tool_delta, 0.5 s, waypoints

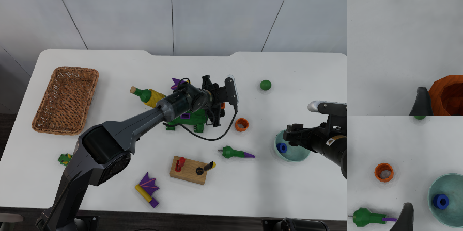R 330 584 240, 3 79 61, 99 4 -10, 74. L 137 710 399, 48 79 38, 19 33 -93, 58. Camera 855, -2 90 44, 100 3 0

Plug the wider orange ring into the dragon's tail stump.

R501499500499500500501 L500500500500499500513
